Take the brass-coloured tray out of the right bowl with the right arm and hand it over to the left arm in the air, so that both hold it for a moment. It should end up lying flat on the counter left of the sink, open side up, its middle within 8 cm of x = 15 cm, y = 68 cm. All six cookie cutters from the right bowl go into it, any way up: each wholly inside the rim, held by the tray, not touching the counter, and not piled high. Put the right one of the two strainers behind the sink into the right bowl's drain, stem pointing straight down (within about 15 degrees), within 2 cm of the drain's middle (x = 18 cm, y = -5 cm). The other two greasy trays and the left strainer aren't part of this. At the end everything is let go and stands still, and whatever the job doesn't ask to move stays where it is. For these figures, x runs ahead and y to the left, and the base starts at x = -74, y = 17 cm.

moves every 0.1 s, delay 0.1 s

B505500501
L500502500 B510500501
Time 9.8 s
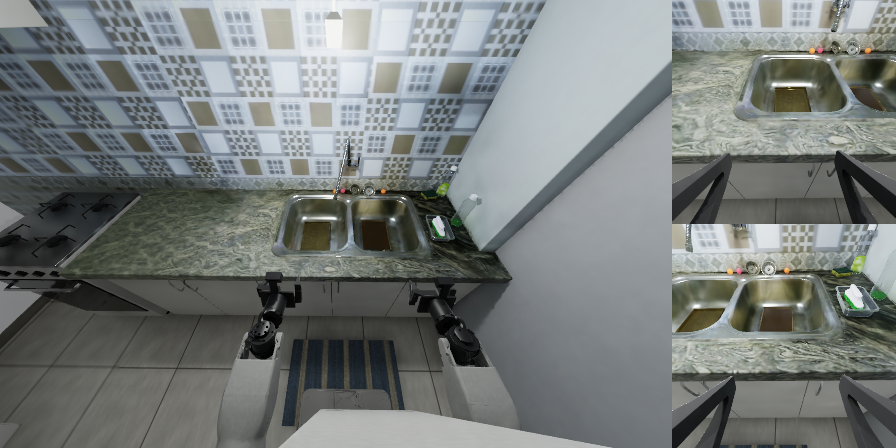C547 R575655322500537593600501499089e568643164 L455654326502535594600500498090e458644167 E500549

B514501500
L500502500 B518501500
B520501500
B520502500
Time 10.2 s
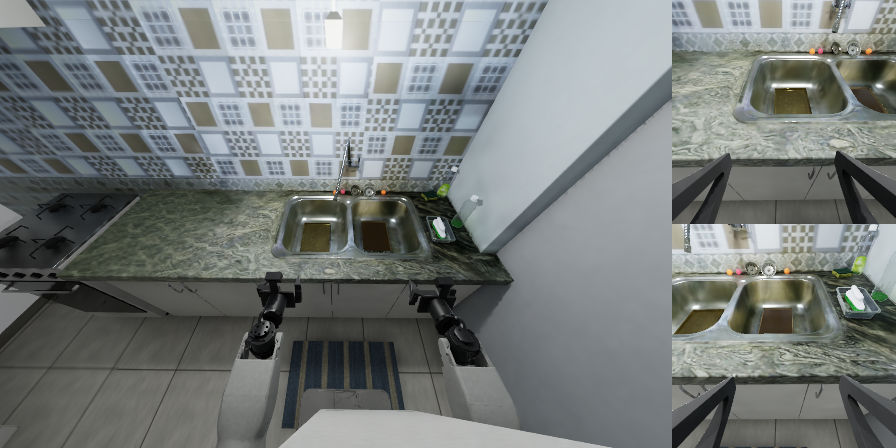C548 R575656323501537593600501499089e568644165 L455656327502535594600500498090e458645168 E500549

B520502500
B520502500
B520502500
B520502500
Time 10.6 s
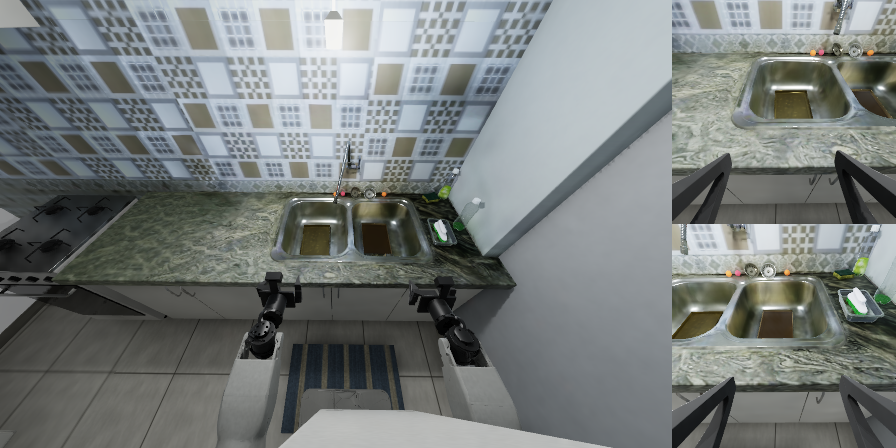C548 R577655323501537593600501498089e568643164 L457654327503535594600500497090e459644168 E500549

B520503500
B520503500
B520503500
B520503500
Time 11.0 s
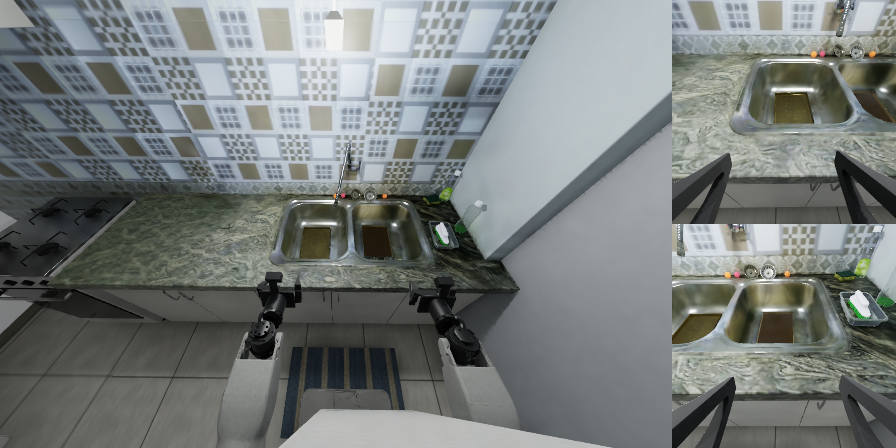C548 R576659324500537593600501499089e570647165 L456658327502535594600500498090e460648168 E500549

B520503500
B520503501
B520503501
B520503500
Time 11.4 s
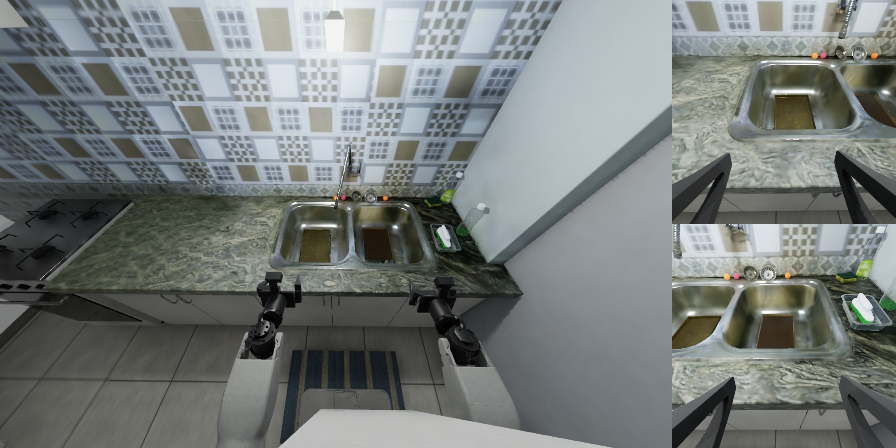C547 R577655326500537593600501499089e571643167 L458654330502535594600500498090e461644171 E500549

B520502500
B520502500
B520502500
B520503500
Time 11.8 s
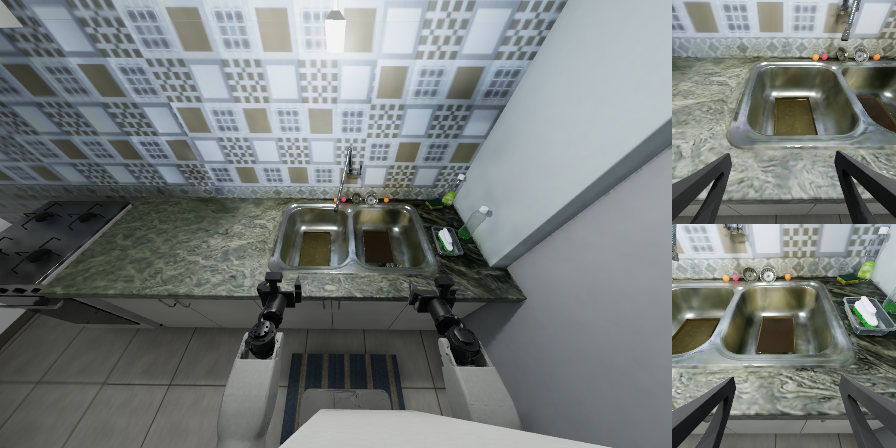C547 R574655326500537593600501500089e568643167 L454655329501535594600500498090e458644170 E500549

B520503500
B520503500
B520503501
B520503500
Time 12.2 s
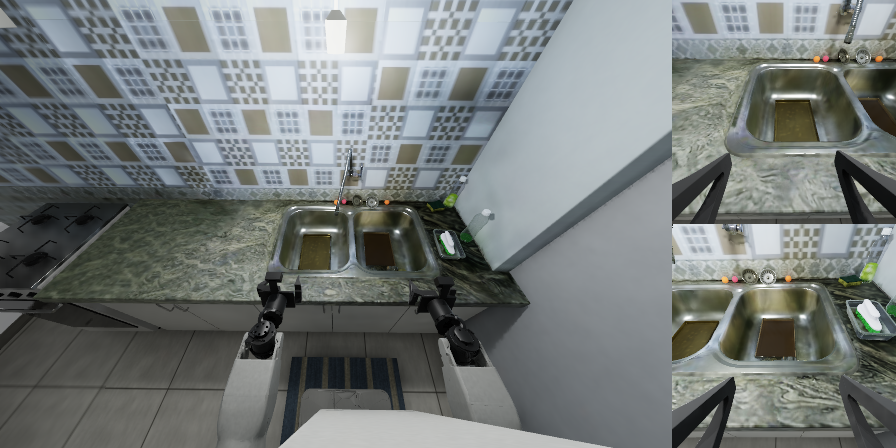C548 R575655320502537593600501497089e565643161 L455654326504535594600500496090e456644167 E500549

B520503500
B520503500
B520503500
B520502500
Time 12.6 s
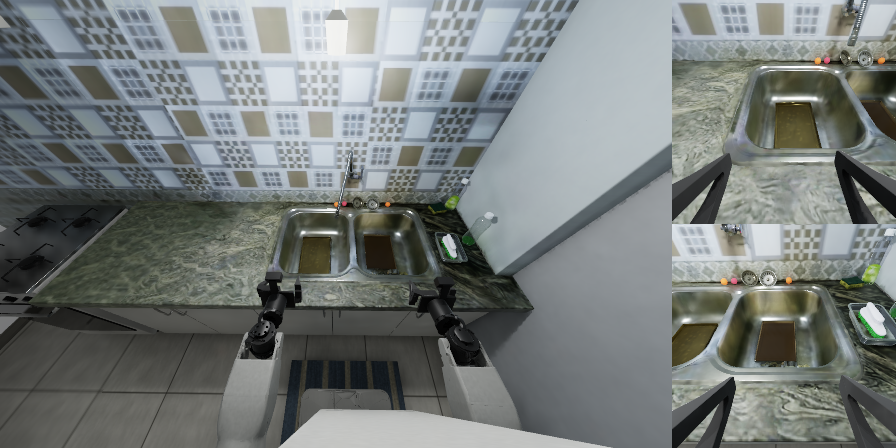C548 R575657322502537593600501498089e566645163 L455656327503535594600500497090e456646168 E500549

B520502500
B520502500
B520503500
B520503501
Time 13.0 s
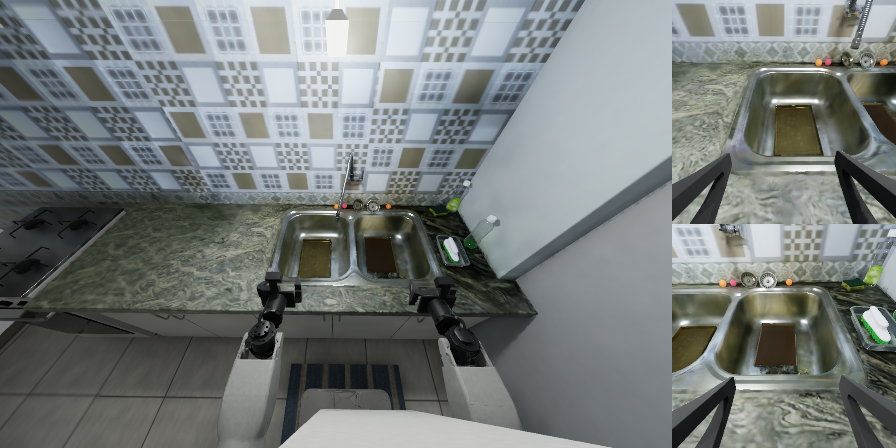C547 R576656325500537593600501499089e569644166 L456655329502535594600500498090e459645170 E500549

B520503501
B520503500
B520503500
B520503500
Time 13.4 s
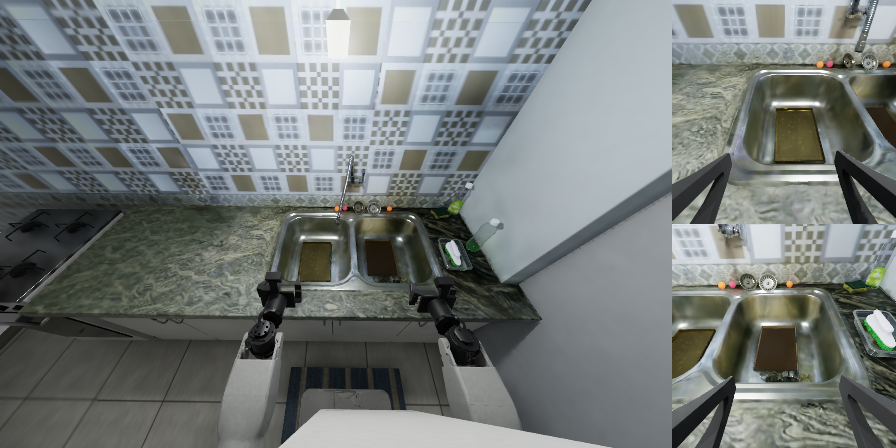C547 R577655327500537593600501499089e571643168 L457654330502535594600500498090e461644171 E500549

B520503500
B520503500
B520502500
B520502500
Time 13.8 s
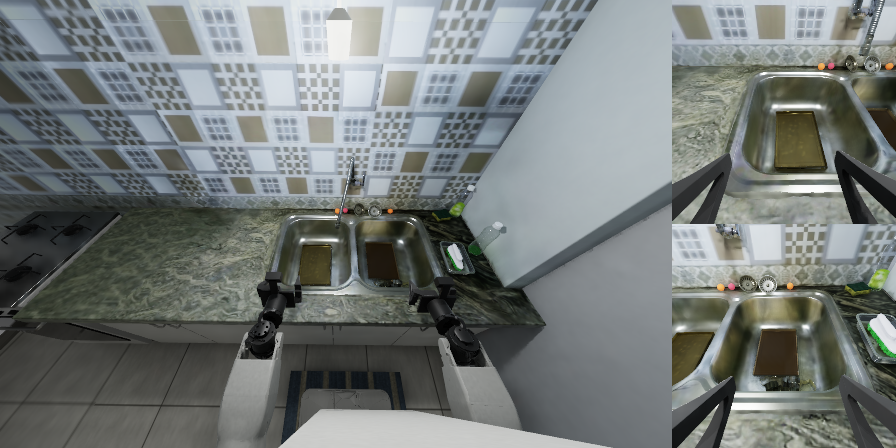C548 R577657321501537593600501498089e568645162 L457657325503535594600500497090e458646166 E500549

B520502500
B520503500
B520503500
B520503500
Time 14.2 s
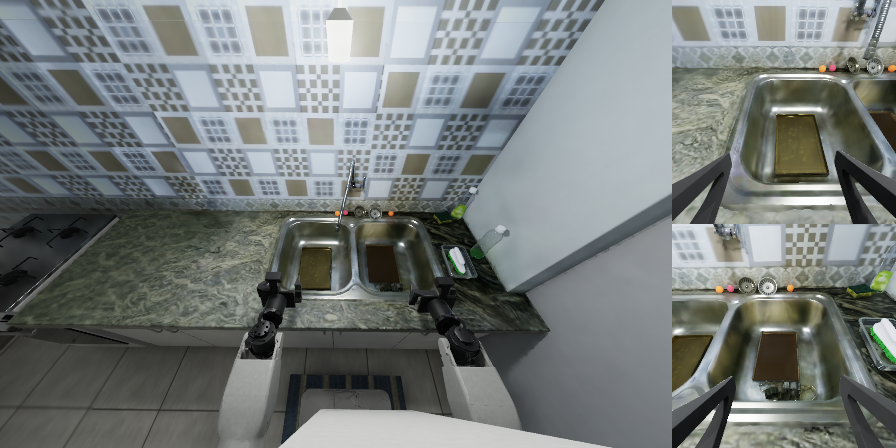C547 R574653329501537593600501498089e566640170 L454652333503535594600500497090e456641174 E500549

B520503500
B520503500
B520503501
B520503500
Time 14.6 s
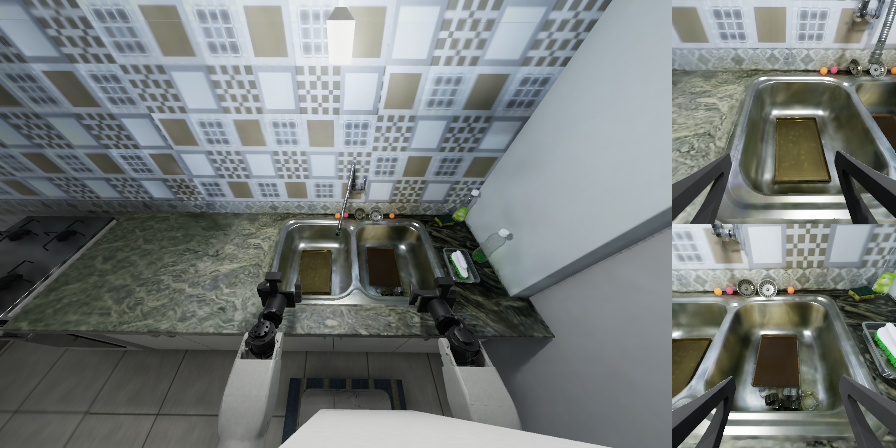C547 R575654326500537593600501500089e569642168 L455653329501535594600500498090e459643170 E500549

B520503500
B520502500
B520502500
B520502500
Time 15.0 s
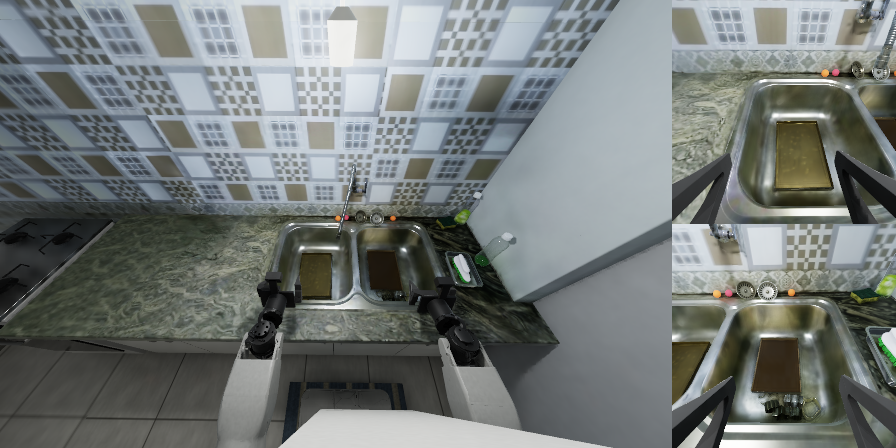C548 R576656326500537593600501499089e569644167 L456655329502535594600500498090e460645170 E500549

B520503500
B520503501
B520503501
B520503500
